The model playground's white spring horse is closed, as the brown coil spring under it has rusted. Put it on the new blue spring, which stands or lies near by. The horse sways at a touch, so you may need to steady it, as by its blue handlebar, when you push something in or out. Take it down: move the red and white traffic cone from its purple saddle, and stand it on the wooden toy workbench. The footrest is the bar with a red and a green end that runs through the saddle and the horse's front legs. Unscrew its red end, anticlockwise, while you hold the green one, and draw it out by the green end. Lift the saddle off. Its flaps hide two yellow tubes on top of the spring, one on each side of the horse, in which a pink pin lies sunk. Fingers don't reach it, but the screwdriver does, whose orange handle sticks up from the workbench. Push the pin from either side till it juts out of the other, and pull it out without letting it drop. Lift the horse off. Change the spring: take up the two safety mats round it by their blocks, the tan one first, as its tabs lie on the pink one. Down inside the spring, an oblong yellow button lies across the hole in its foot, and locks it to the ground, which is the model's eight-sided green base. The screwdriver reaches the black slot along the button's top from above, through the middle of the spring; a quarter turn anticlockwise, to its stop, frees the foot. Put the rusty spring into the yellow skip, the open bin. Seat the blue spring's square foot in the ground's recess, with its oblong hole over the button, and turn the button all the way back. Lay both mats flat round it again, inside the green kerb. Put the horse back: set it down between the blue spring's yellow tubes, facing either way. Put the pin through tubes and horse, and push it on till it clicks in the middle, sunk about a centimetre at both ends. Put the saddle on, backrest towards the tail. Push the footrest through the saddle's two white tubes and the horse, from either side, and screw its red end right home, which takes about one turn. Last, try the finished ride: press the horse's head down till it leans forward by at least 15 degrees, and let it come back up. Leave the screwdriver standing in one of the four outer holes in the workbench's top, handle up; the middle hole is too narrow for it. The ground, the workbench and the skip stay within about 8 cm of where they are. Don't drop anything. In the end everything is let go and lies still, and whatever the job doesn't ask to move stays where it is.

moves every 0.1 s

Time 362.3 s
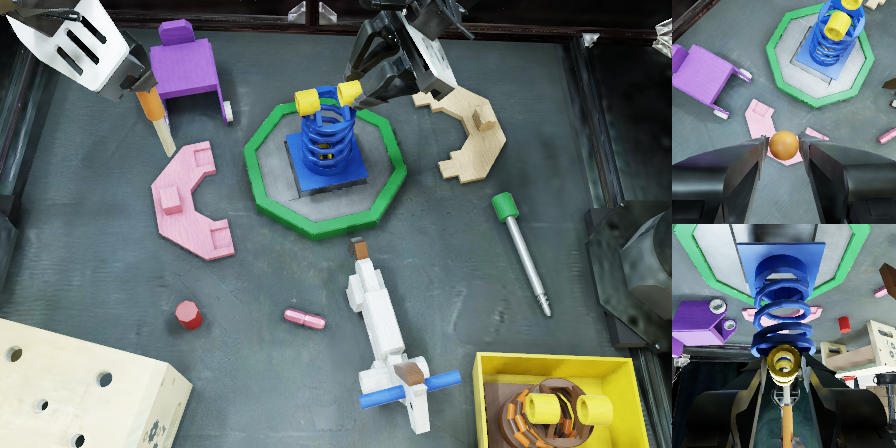C564 R508632355436572473533494406028 L459607339538587531430505572019

R498500503
R498500503
R498500503
R498500503
R498500503
R498500503
R499501502
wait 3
R500500502
R500500502
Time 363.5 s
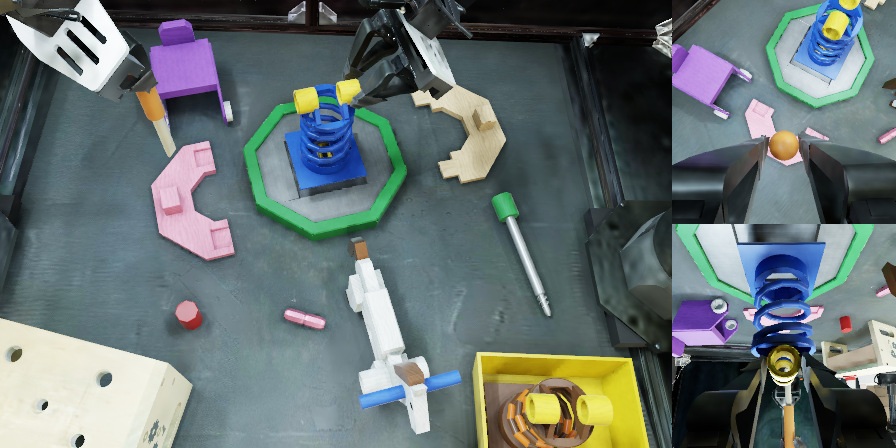C564 R507632355435571473533494406028 L459607339538587531430505572019

hold
hold
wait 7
R501502498
R503505498
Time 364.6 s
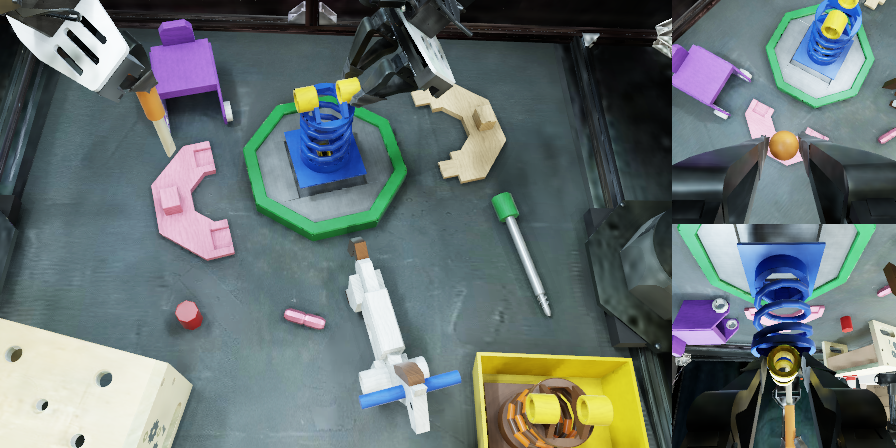C564 R507632356435571473533495406028 L459607339538587531430505572019

R504507497499501499490
R505508495
R505508497
R505508497500501499490
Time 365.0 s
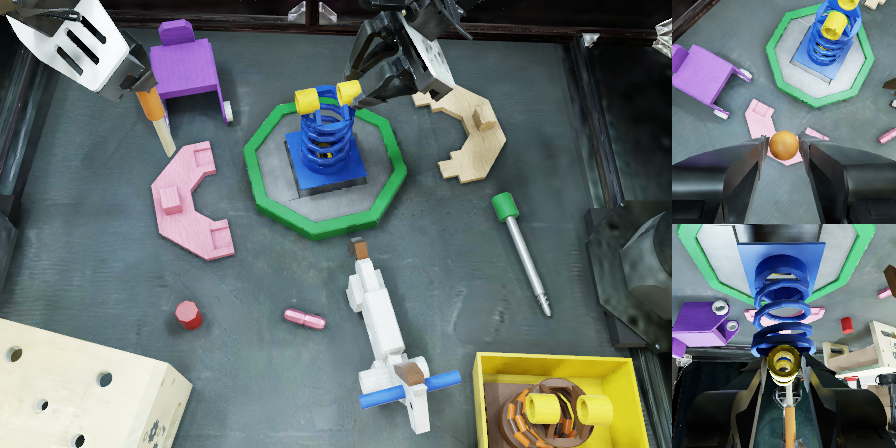C564 R507633356435571474533495406028 L459607339538587531430505572019

R504509498
R504510498
R503510497
R503511496
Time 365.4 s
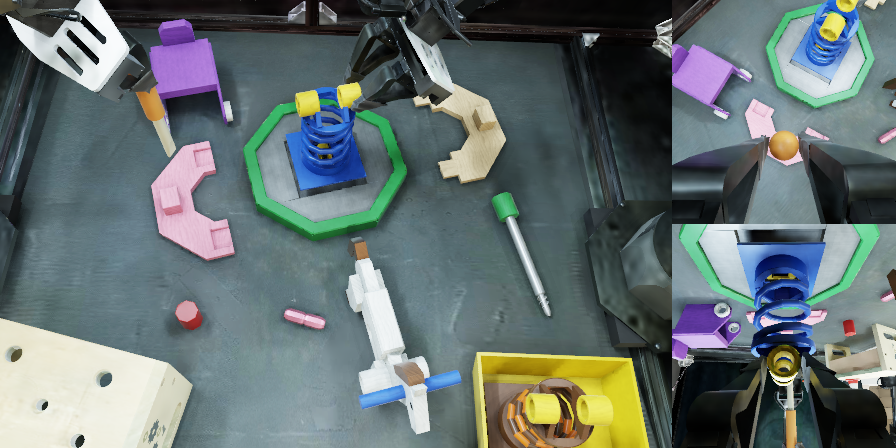C564 R508635356434571475532496405028 L459607339538587531430505572019

R503512494
R503513492498499498490
R502510493
R502510493
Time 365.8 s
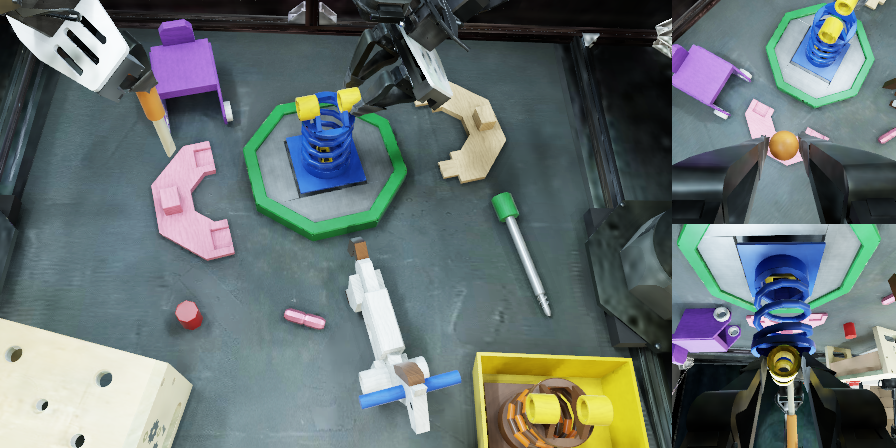C564 R508637356435571474532495405028 L459607339538587531430505572019

R502511493
R503512493
R503512493
R503512493
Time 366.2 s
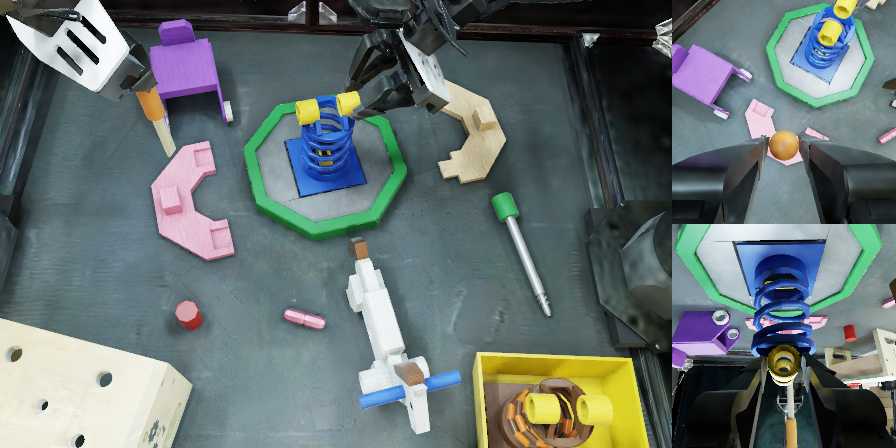C564 R508639356435571474532495405028 L459607339538587531430505572019

R502512494
R503510493
R503508493
R502505495
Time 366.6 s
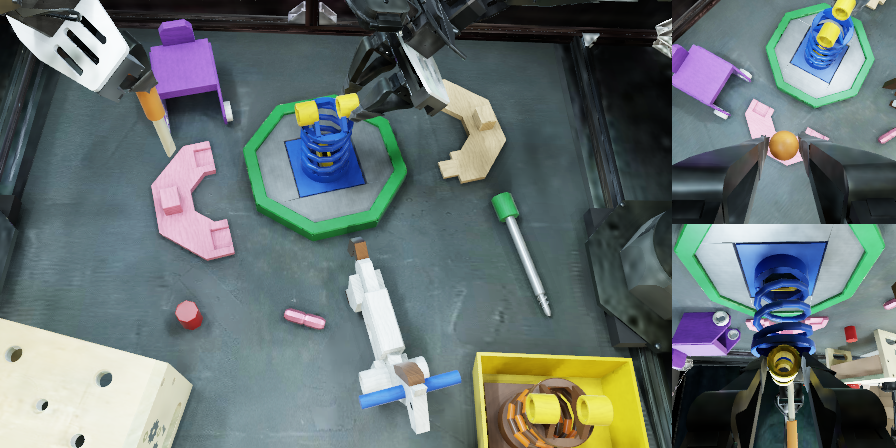C564 R507640356434571474532496405028 L459607339538587531430505572019

R502503497500499499490
R501502498
R500500501
hold
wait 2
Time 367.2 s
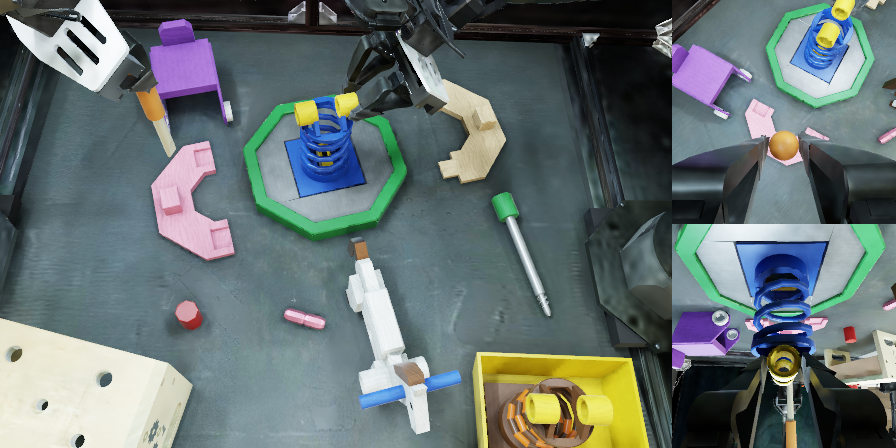C564 R507639356435571474533496406028 L459607339538587531430505572019

hold
hold
R500500499500500500524 L511489503500502500490
R500500499500500500524 L521479507501504500490
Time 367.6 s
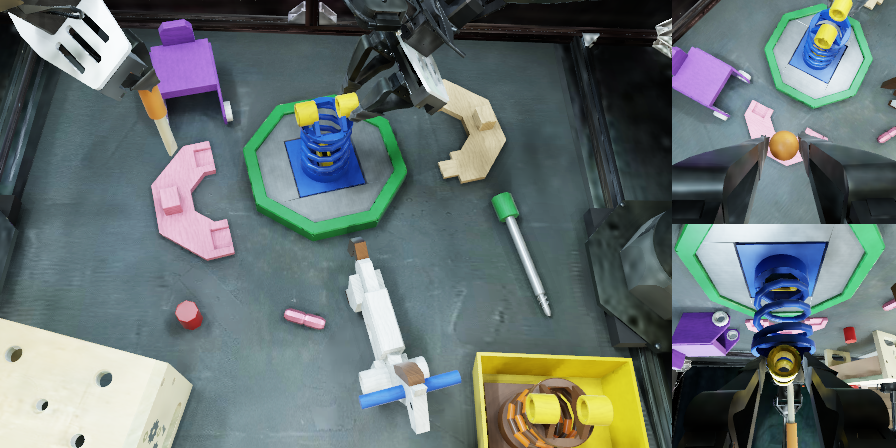C564 R507640356435571474533495406030 L460606339538587530431505572019

R501501499500500500520 L518481507501503499490
R508489502 L527478511500504499490
R516477504 L538473515500506499490
R523475507 L543474517500506499490
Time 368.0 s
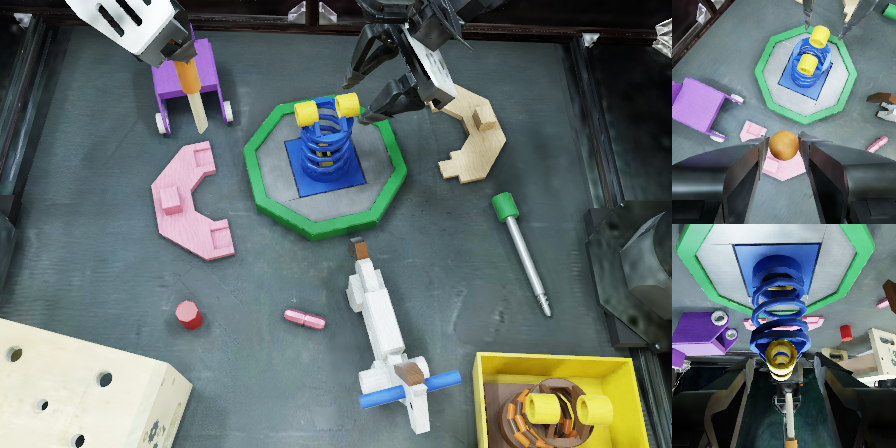C564 R510636357435571473533494406050 L472599342540587528437504578019

R526478510 L541478516500506498490
R526485509 L537482514500505498490
R532500508501500499500 L537485514500505499490
R536511508501500498500 L537487514500506499490
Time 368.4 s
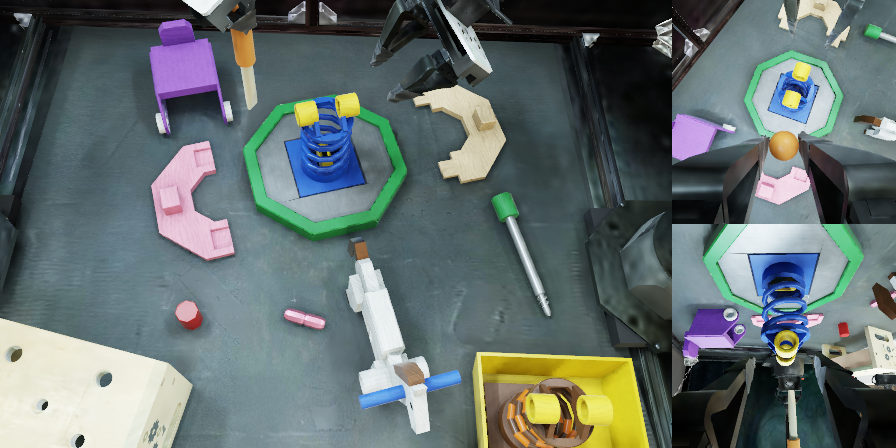C564 R517632360435571474533496406050 L484594346541587526442503581019

R538517508 L537489514500506499490
R538520508501501497500 L533492513500505498490
R538522508 L530495513500504498490
R538522507 L529497512500504498490
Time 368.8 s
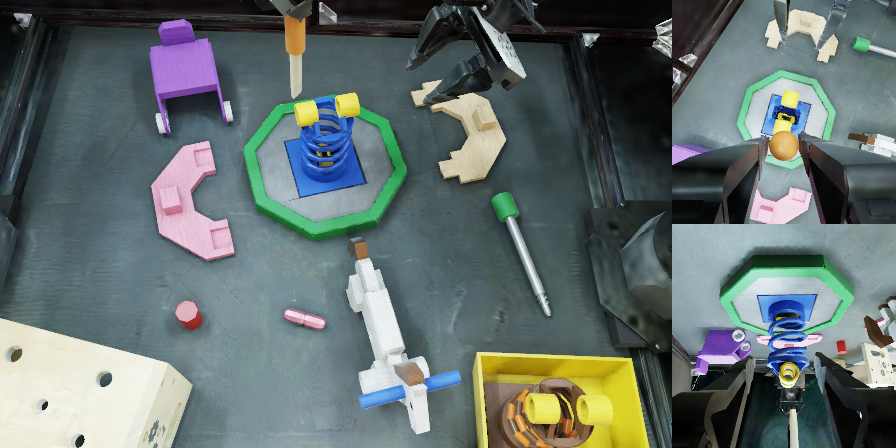C564 R529638364436573476532497405050 L496594350542588523448503585019

R538522507500500498500 L524498510500504498490
R538522508500501497500 L520499508500503498490
R537523507 L516498508500503497490
R538525506499500497500 L510496506500502497490
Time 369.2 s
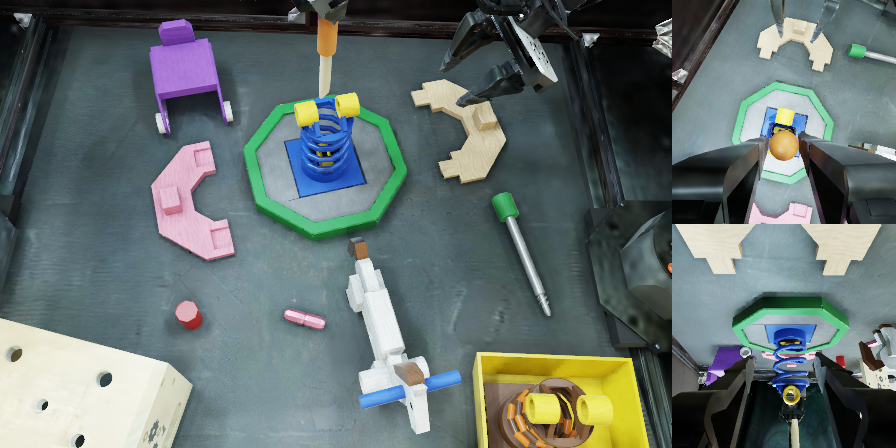C564 R543644369437575478531498405050 L504597352543588521452503588019

R539527505498500497505 L504492504
R538527504498500497505 L501490502
R535524503498500497500 L500490501
R530521502498500497500 L500490501
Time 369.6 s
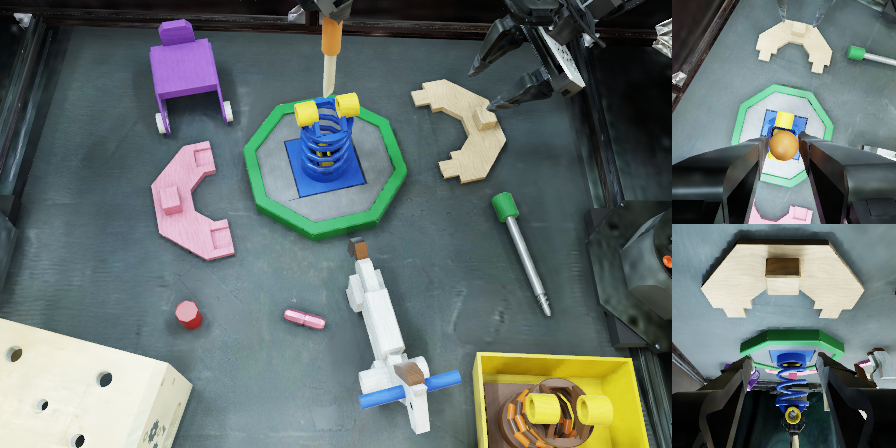C564 R555651373439576479531498405054 L505597353543588520453503588019

R525519500 L500490501
R520517498 L500491501
R515513495 L500490501
R512511494 L500491501
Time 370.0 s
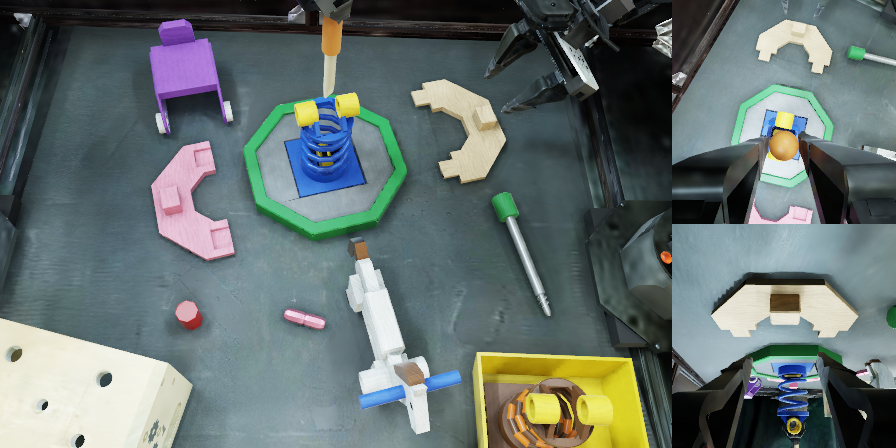C564 R560654375439577479530498405054 L505597353543588520453503588019

R511511494 L500491501
R511511495 L500491501
R510510494498500499500 L500491501
R510509495 L500491501
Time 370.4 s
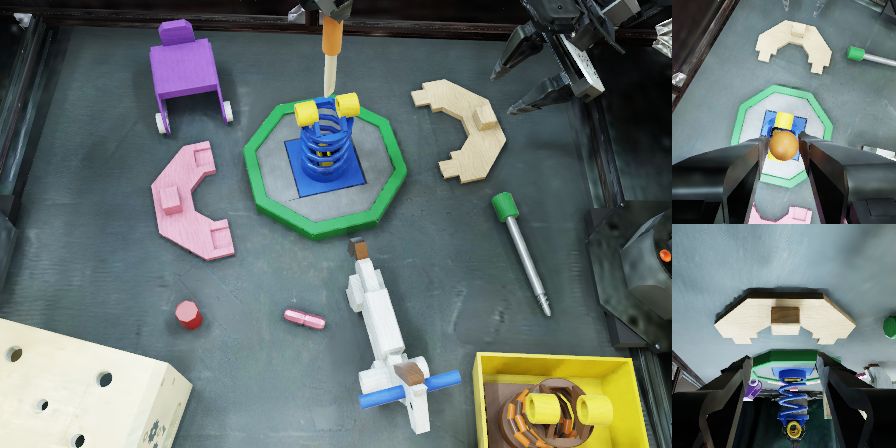C564 R563656376439577479530498405054 L505597353544588520453503588019

R510510494 L499492501
R509510494 L499493502
R506508493 L498493501
R504507492 L498493500
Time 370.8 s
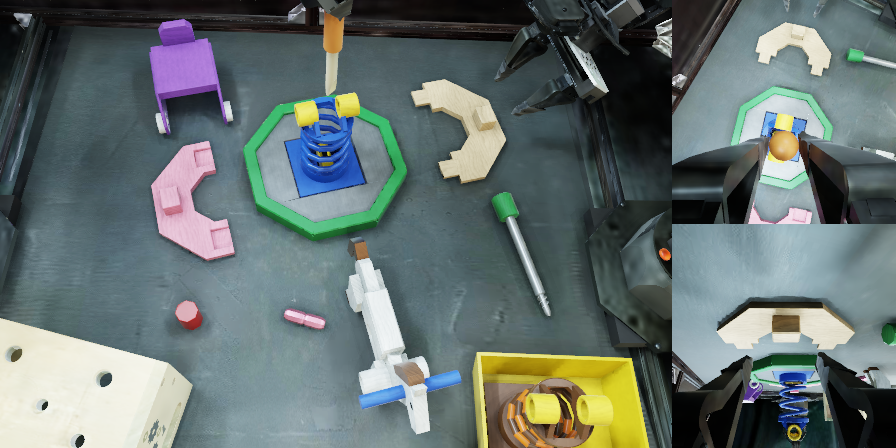C564 R565657377440577480530499405054 L505596353544587520453504588019

R503506492 L499493500
R503506491 L499493500
R503505491 L499494500
R503505492 L498495500
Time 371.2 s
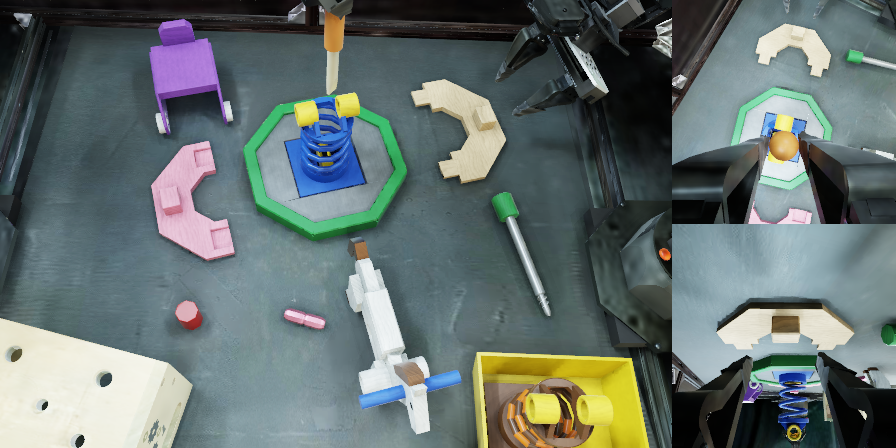C564 R565658377440577480530499405054 L506596353545587520453504588019

R502505492 L498495500
R502505492 L498495500
R502505492 L498495500
R502505492 L498495500
R502505492 L498495500
R502504494 L498495500
R501503496 L498495500
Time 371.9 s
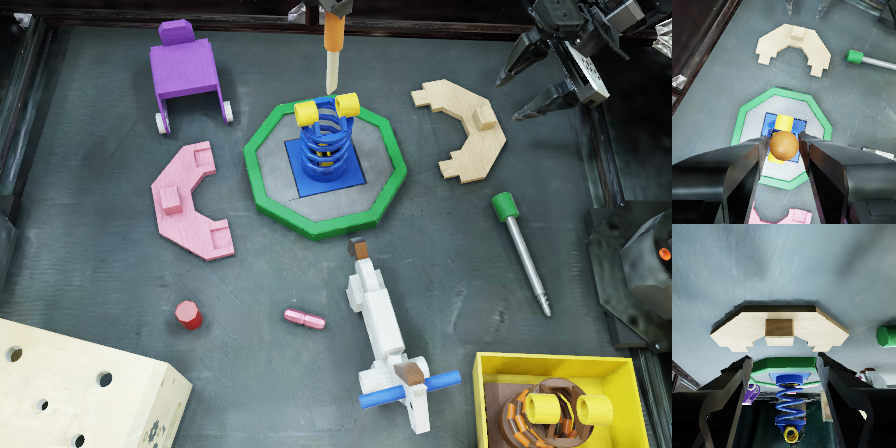C564 R566658375440577478531497405054 L506596353545587520453504588019

R501502498 L498495500
R501501498 L498495500
R501501498 L498495500
L498496500
L499498499
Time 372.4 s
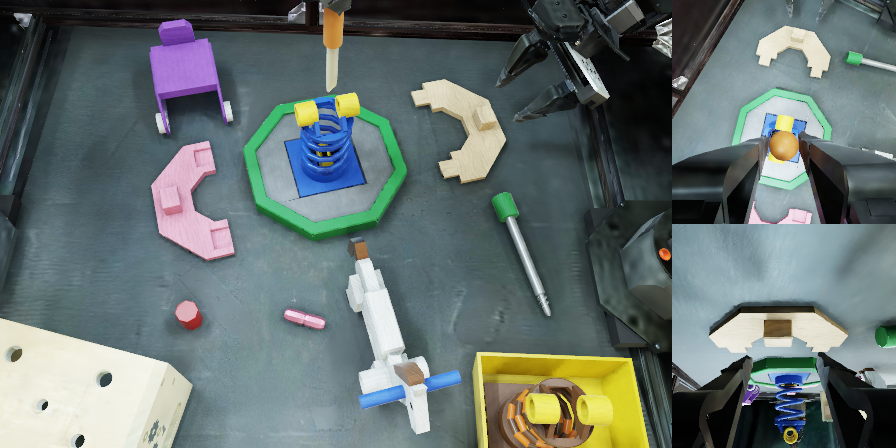C564 R566659375440577478531497405054 L505595353545587520453504588019

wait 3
L499503499500500501490
L497506499
L497507499500500502490
L498509499
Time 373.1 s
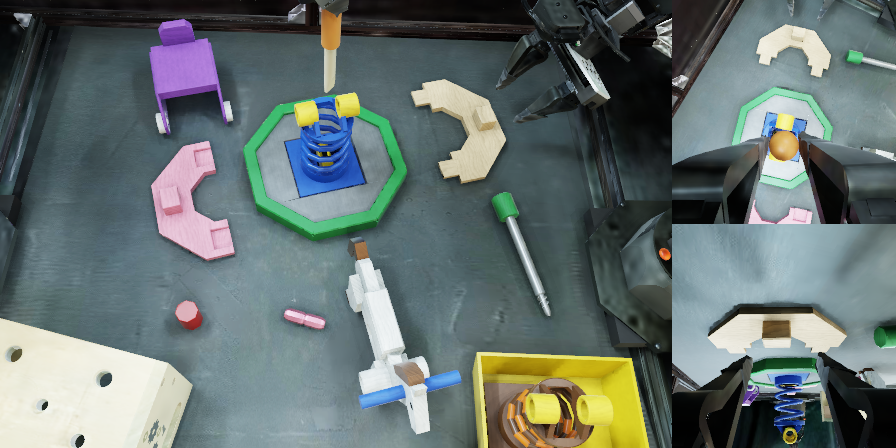C564 R566659375440577478531496405054 L505595353545587520453504588019

L499511499
L499511499
L499511499500500502490
L498511500
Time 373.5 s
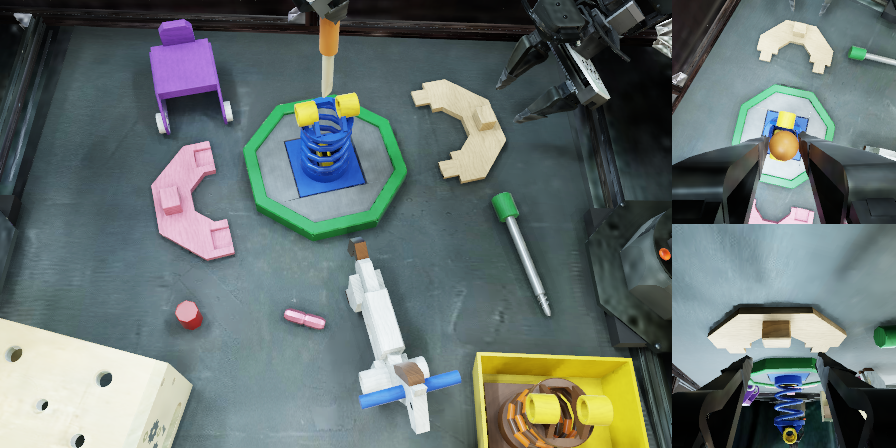C564 R566659375440577478531496405054 L504598353544587520453503588019

L499511500
L499511500
L499511500500499502490
L499510500
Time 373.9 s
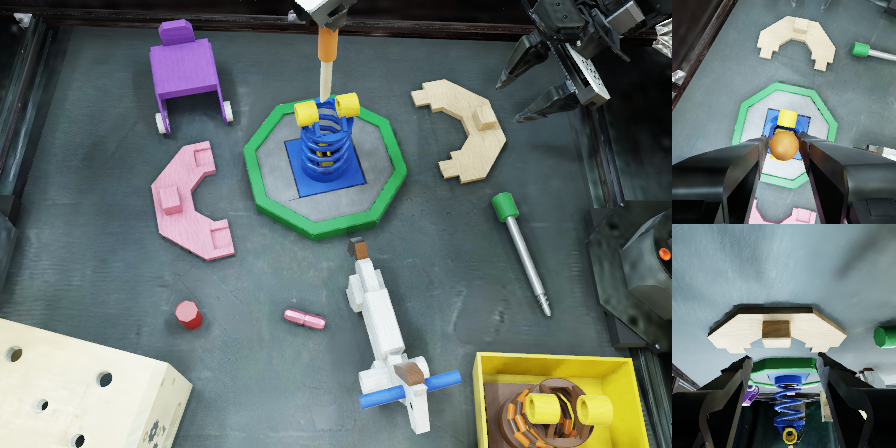C564 R566659375440577478531496405054 L504600353543588521453503588019

L500510498499497502490
L500512497499494501490
L501513496500493502490
L502513494500495502490
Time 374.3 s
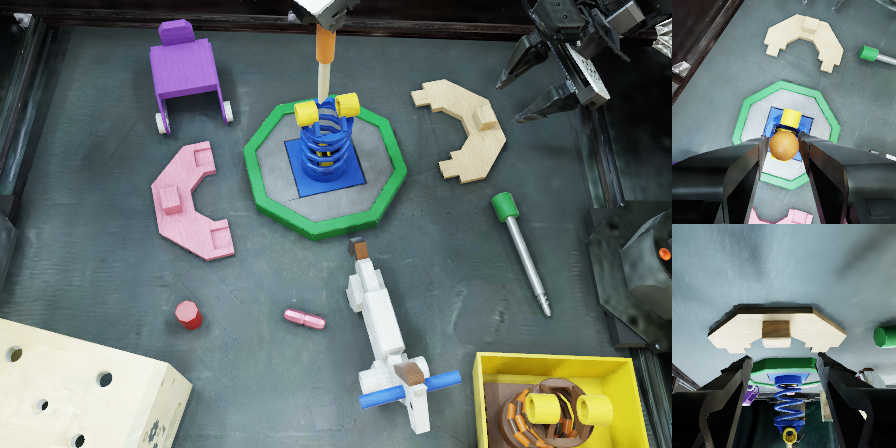C564 R566659375440577478531496405054 L504602354542588523447503585019

L502515494500492502490
L501517494500488503490
L501517496500488503490
L502513496500493503490
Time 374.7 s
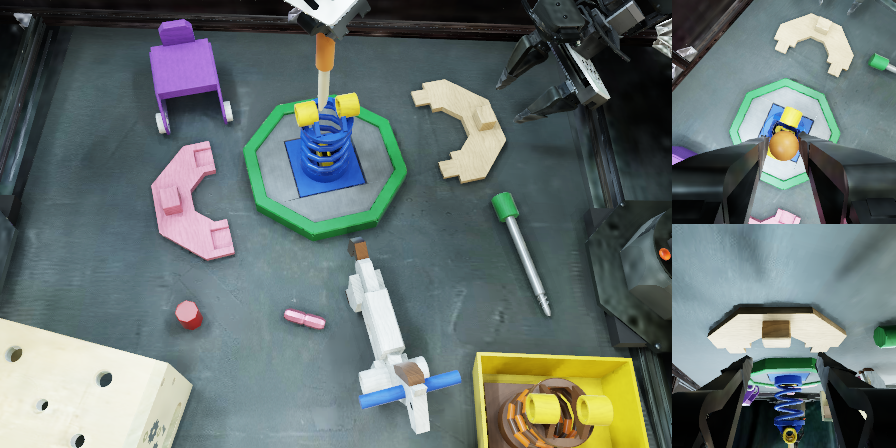C564 R566659375440577478531496405054 L504604354538588528436503577019

L503506497501497501490
L505502498
L506500498501500500490
L505505497500495500490
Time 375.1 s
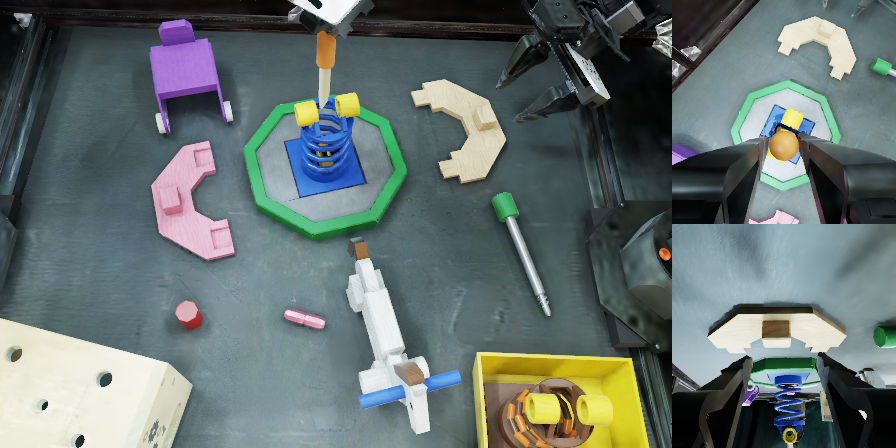C564 R566659375440577478531496405054 L504603354538588530434503575019

L504511497500489500490
L504512497500488501490
L504514496501487502490
L503513497501486502490
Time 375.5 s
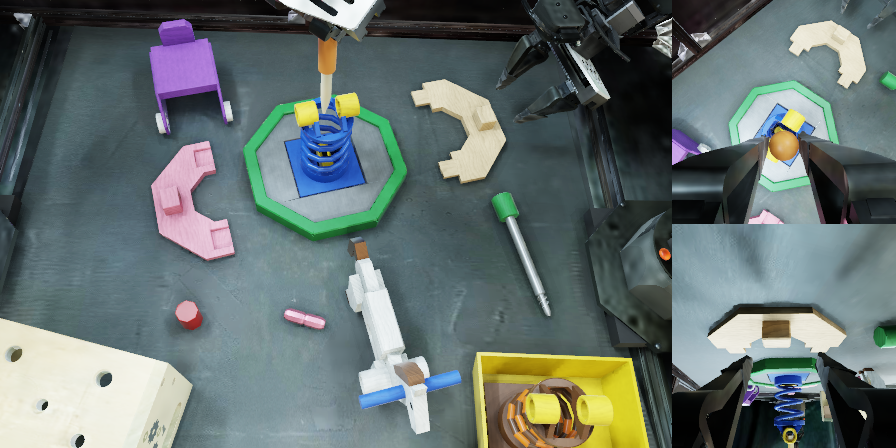C564 R566659375440577478531496405054 L504605354534587534424504565019

L503512498501488501490
L503512498501487501490
L502513498501486501490
L502513498501487502490
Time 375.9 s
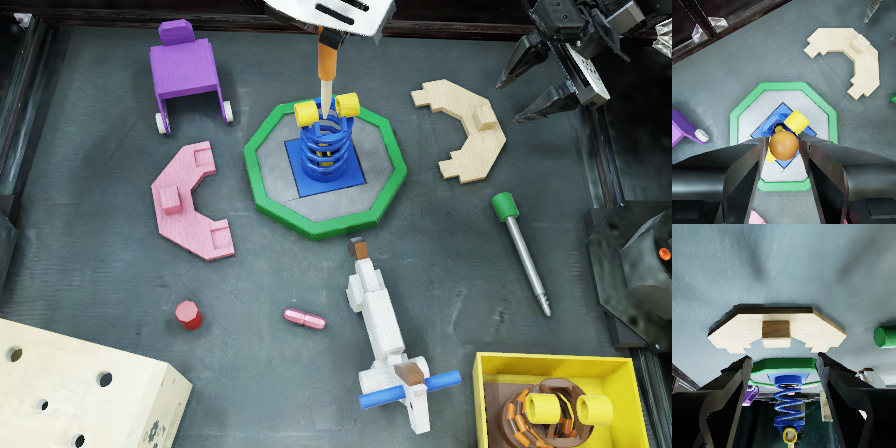C564 R566659375440577478531496405054 L504608355527587540413505549019

L502512497500487502490
L502512497500486502490
L502512497501487502490
L502512497501487502490
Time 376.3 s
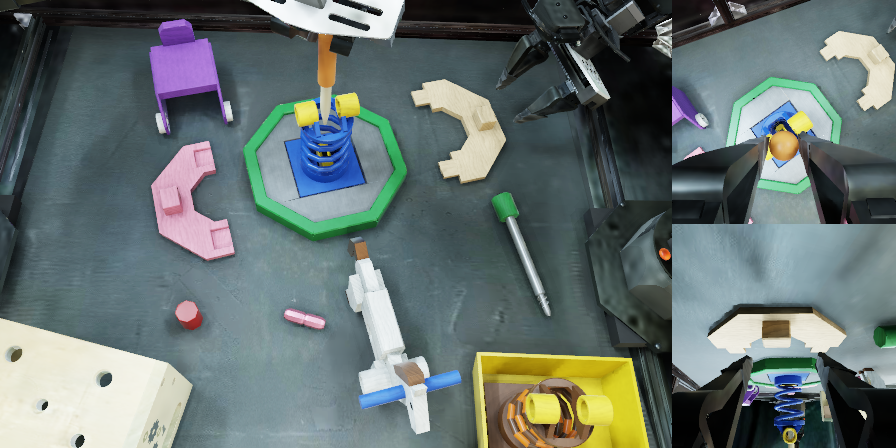C564 R566659375440577478531496405054 L504610355520588543406504535019

L502513497501486502490
L502511498501487501490
L502512497501487501490
L502512497501486501490
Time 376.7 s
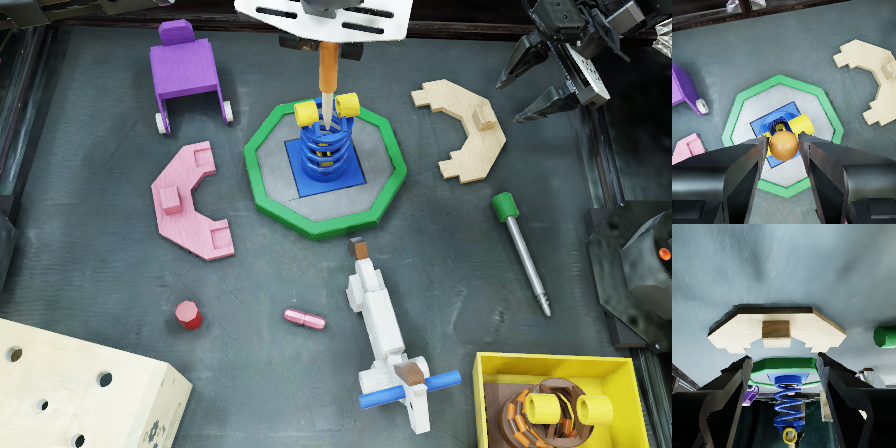C564 R566659375440577478531496405054 L504613355512588546402505517019

L501511497501488502490
L501510496501489502490
L501510497501488502490
L501508497501492502490
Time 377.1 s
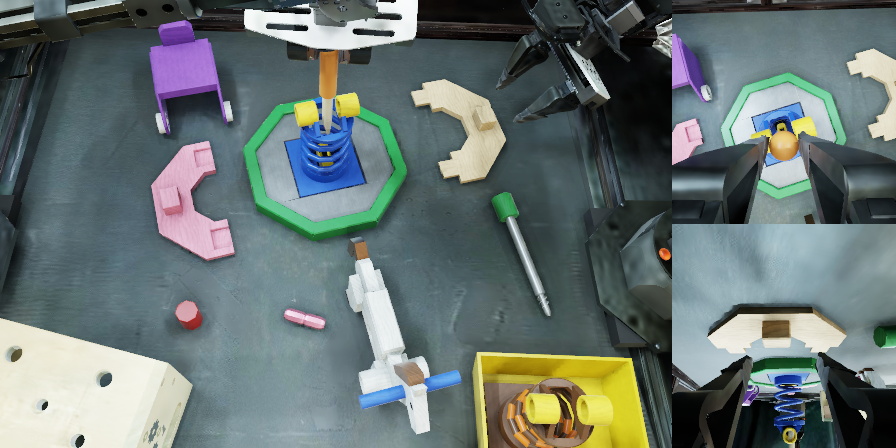C564 R566659375440577478531496405054 L504615356506588547400505503019

L501506497501497502490
L500504500
L500505503501499500490
L499503503
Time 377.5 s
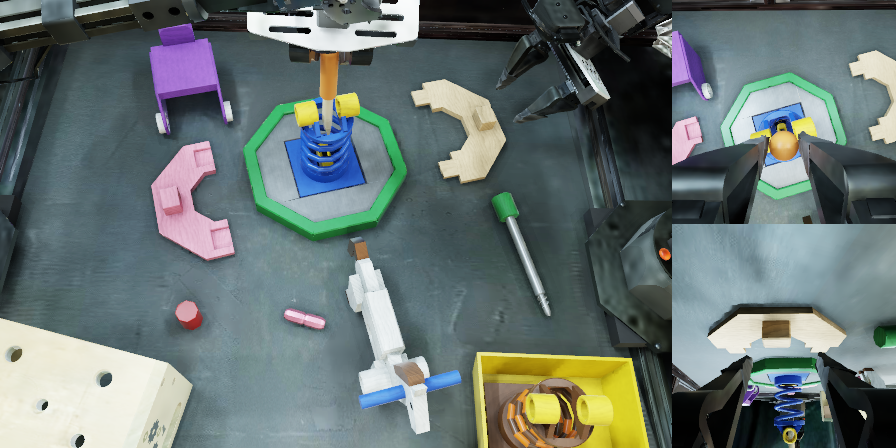C564 R566659375440577478531496405054 L504616356505588547400505501019

L499504502
L497503501
L497503501
L498503501
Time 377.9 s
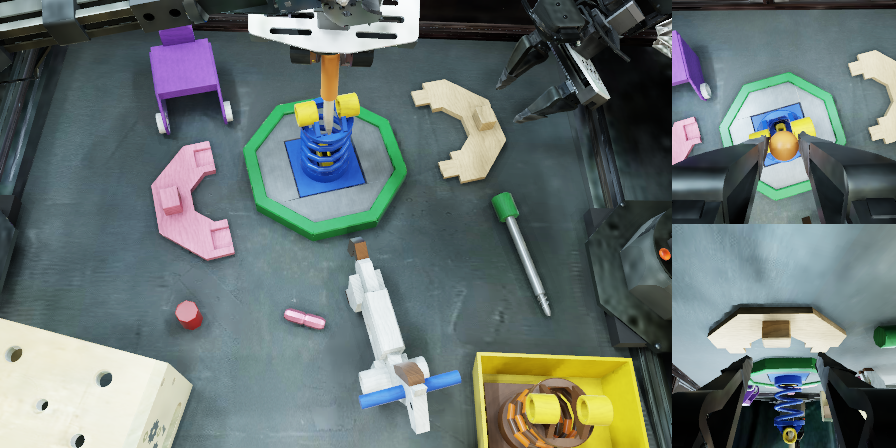C564 R566659375440577478531496405054 L504616356505588547400505501019

L498502501
L498502502
L498502501
L498502502
L498502502
L497502501
L498502501
L498502501
L498502501
L498502501
L498502501
L498502502
L498502501
L498502502
L498502502
L498502502
L498502501
L498502502
L498502501
L498502501
L498502501
L497504500
L496505500500499502490
L497506500
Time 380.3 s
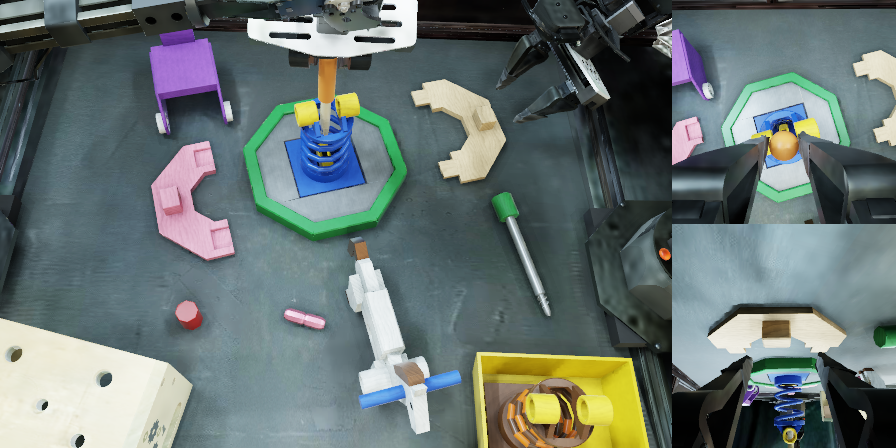C564 R566659375440577478531496405054 L504618356503588548400503500019

L498507501
L499507501
L499506501
L499507501
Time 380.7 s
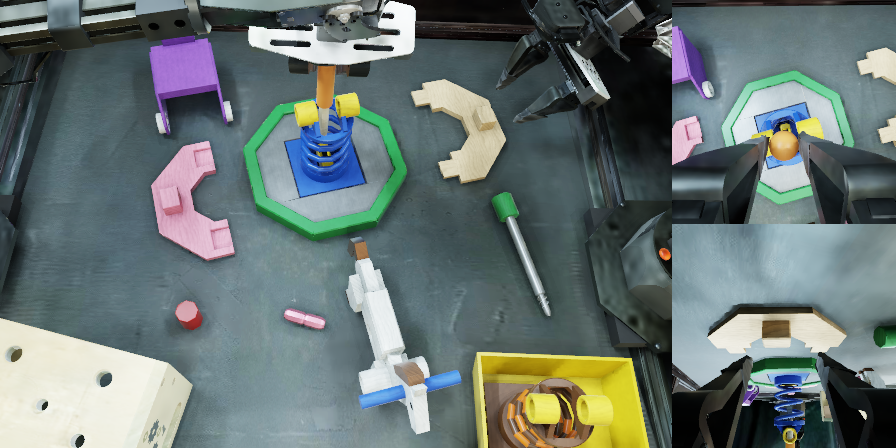C564 R566659375440577478531496405054 L503621356502588548400502500019

L498506501
L498505500
L498505500
L499504501
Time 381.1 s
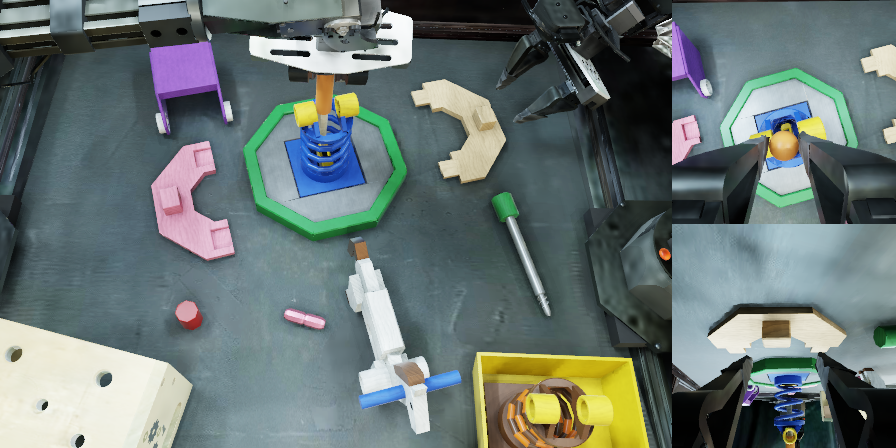C564 R566659375440577478531496405054 L503624356502588548400502500019

L499504501500500500490
L498505501
L499504501
L499505501
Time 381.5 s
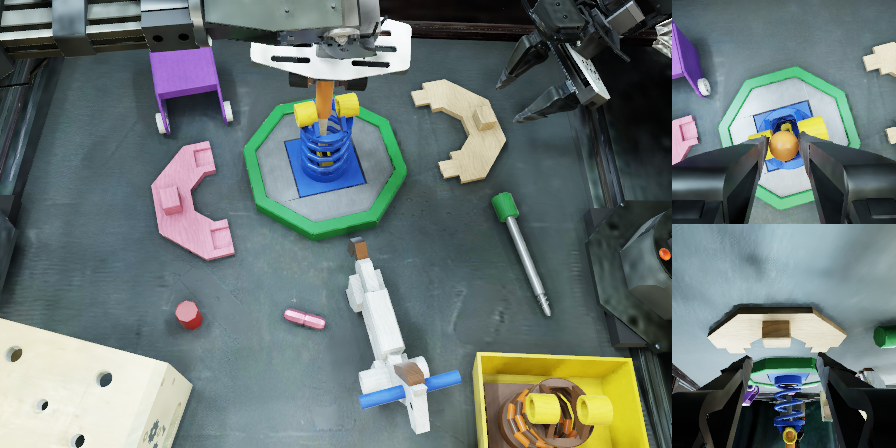C564 R566659375440577478531496405054 L503626356502588548400502500019

L499505500
L499505500
L499505501
L499506500
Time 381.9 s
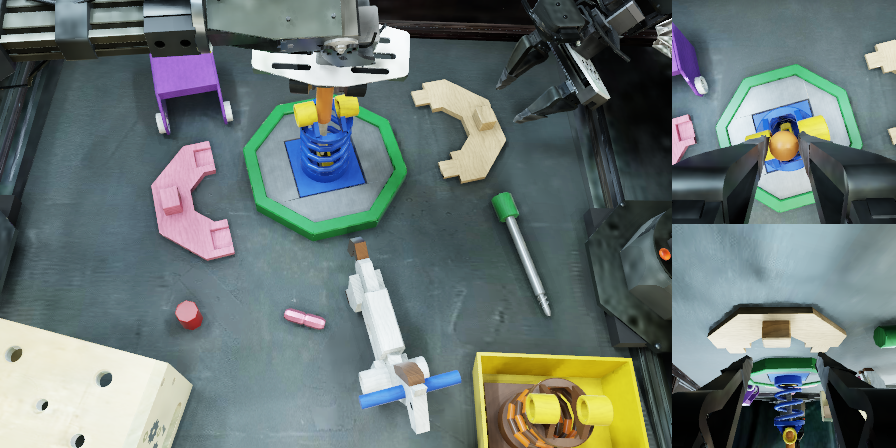C564 R566659375440577478531496405054 L503628356502588547400502500019

L498505500
L498505501
L499505500
L499504501
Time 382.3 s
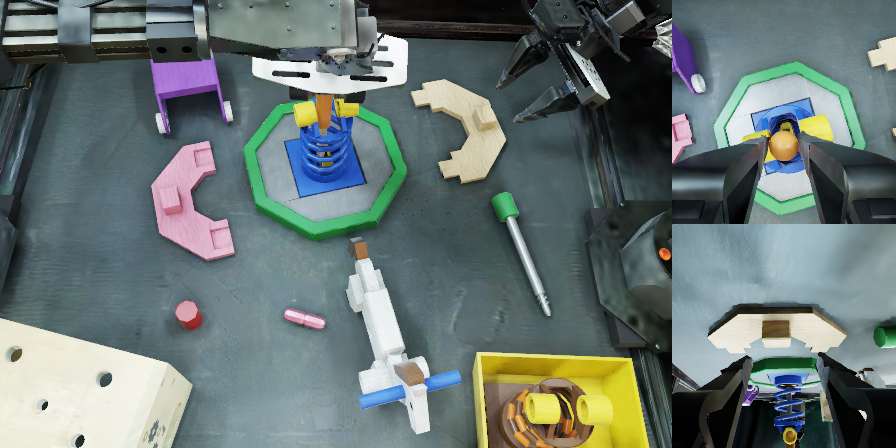C564 R566659375440577478531496405054 L503631356502588547400502500019

hold
L498500501
L500497500
L502495501501500499490
L503494501
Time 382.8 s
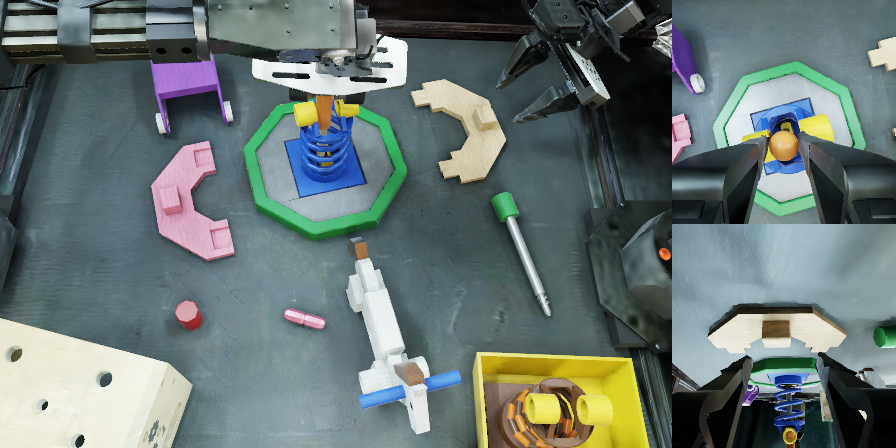C564 R566659375440577478531496405054 L503631356502588548400502500019

L503494501
L503495501
L502497500
L502498500
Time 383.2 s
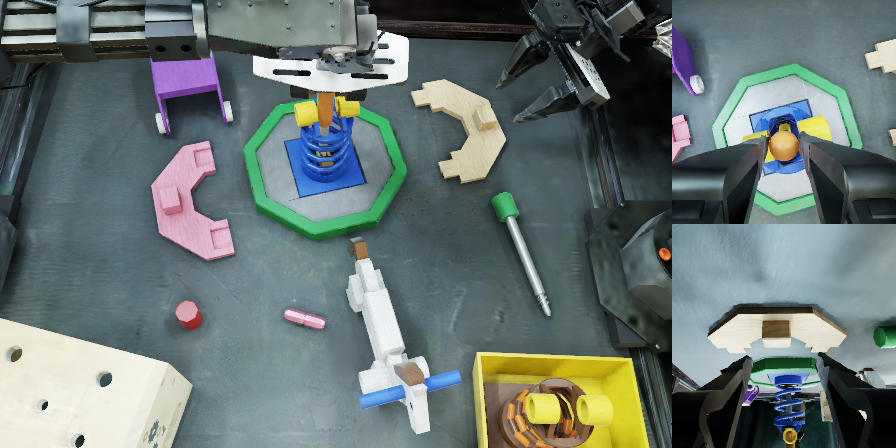C564 R566659375440577478531496405054 L504630356502588548400503500019

L502498500
L502498500
L502498500
L502498500
L502498500
hold
hold
hold
hold
hold
hold
hold
hold
hold
L500502500
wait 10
L498503499
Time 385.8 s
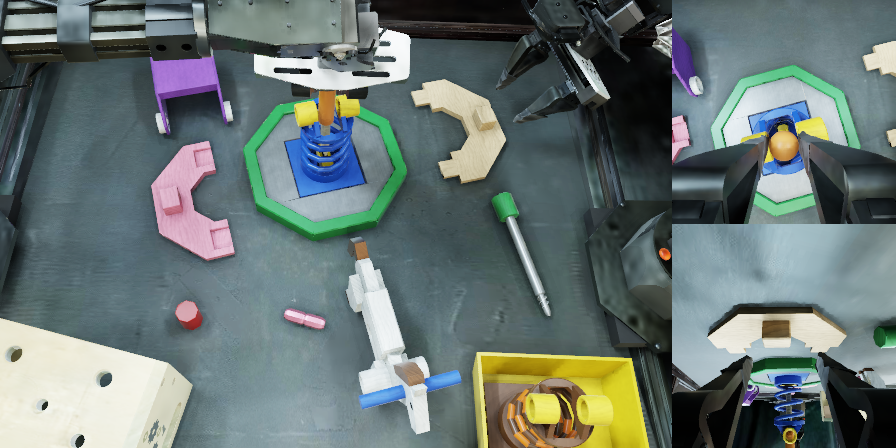C564 R566659375440577478531496405054 L504629357503588548400503500019

L498506499
L498506499
L498504499
L498503500
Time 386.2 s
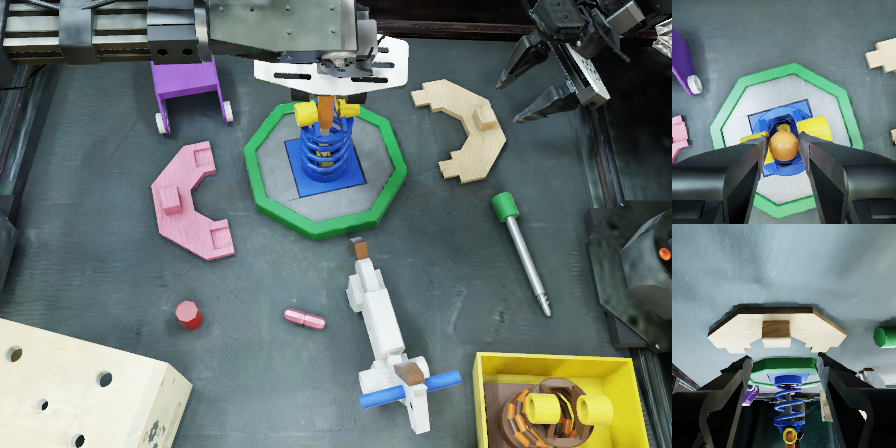C564 R566659375440577478531496405054 L504631356503588548400503500019

L498503500
L498503499499499500490
L498504499
L498505499
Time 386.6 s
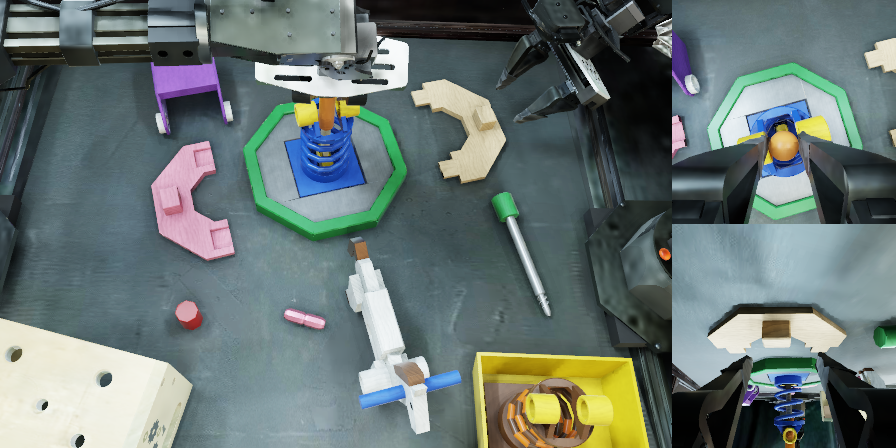C564 R566659375440577478531496405054 L504632356503588548400504500019

L498505499
L497506501
L496506504499498500490
L496508504
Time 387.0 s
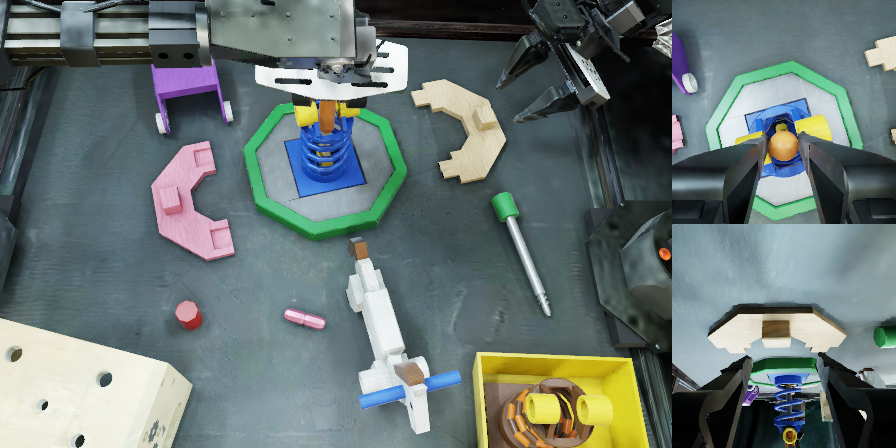C564 R566659375440577478531496405054 L504633356504588548400504500019

L500500500500500500490
hold
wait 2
L501501501500507500490
L501501501500515500490
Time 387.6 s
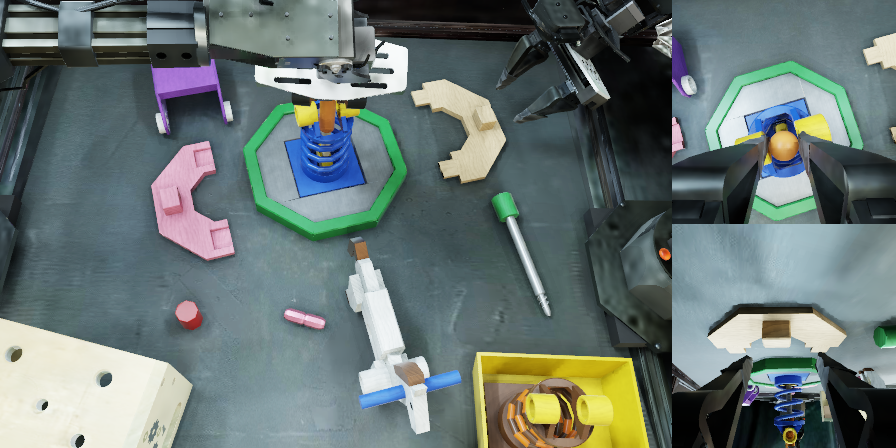C564 R566659375440577478531496405054 L504633356506588548400504505019

L501500501500520499490
L500501500499521499490
L500500501499520499490
L500500501499520499490
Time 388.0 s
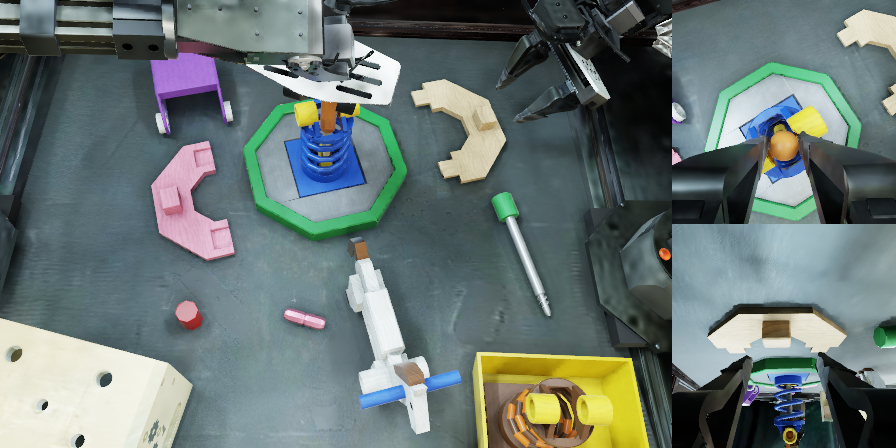C564 R566659375440577478531496405054 L505633356518587545405503531019

L500501501499520499490
L500500501499520499490
L500500501499520499490
L500501501499520499490
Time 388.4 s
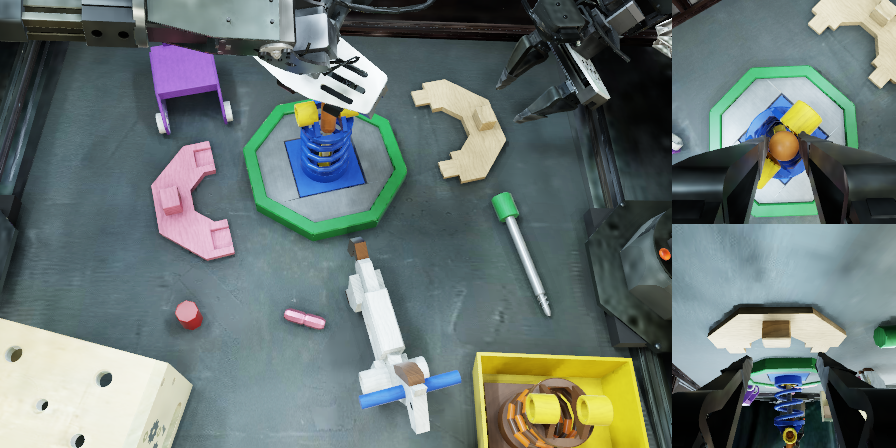C564 R566659375440577478531496405054 L506633355528588539417502555019

L500501501499520498490
L500500501499520498490
L500501501499520499490
L500500500499520499490
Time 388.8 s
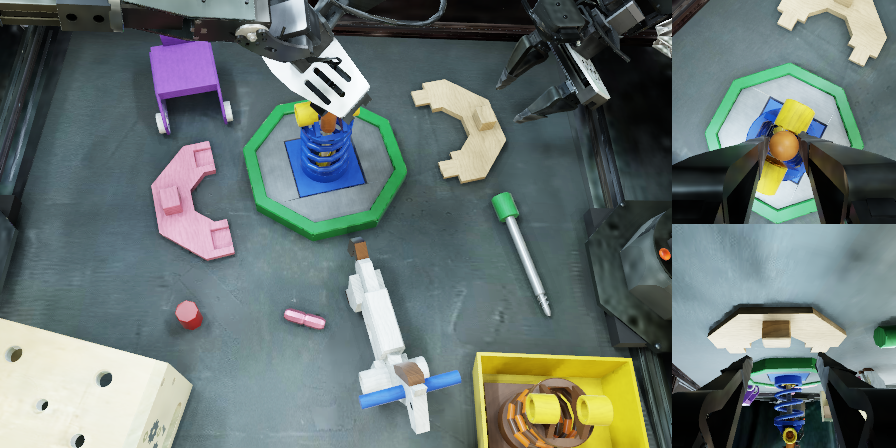C564 R566659375440577478531496405054 L506633355537587531432502573019

L500501500499520499490
L500500500498519498490
L500500500498519498490
L500500500498519499490
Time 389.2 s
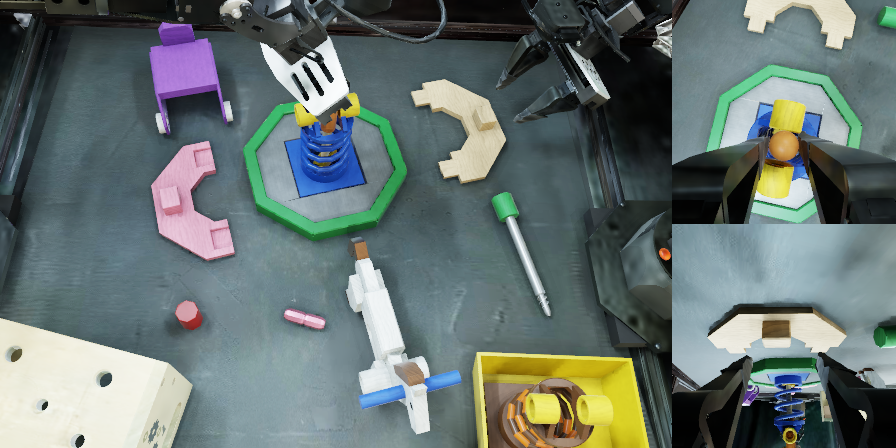C564 R566659375440577478531496405054 L506633354544588519457502590019

L501500500498519499490
L500501500498519499490
L500501500498519498490
L500500500498519498490
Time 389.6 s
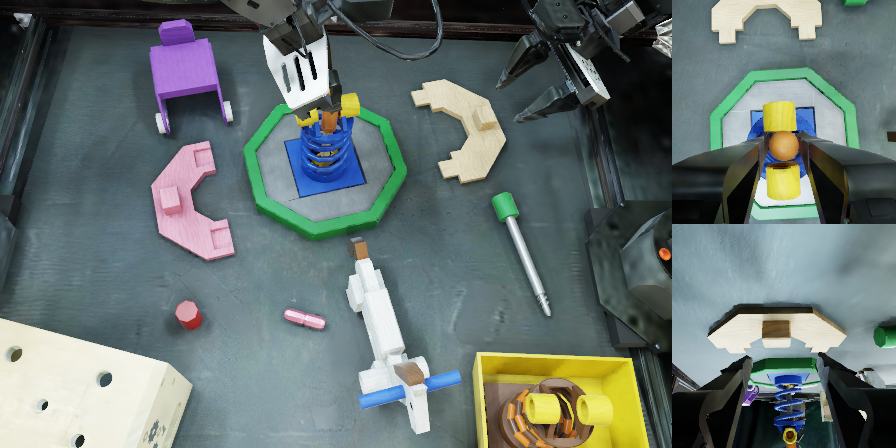C564 R566659375440577478531496405054 L506633353548588507482502598019

L500500500498519499490
L500501500499519499490
L500501501498519499490
L500502501498519500490
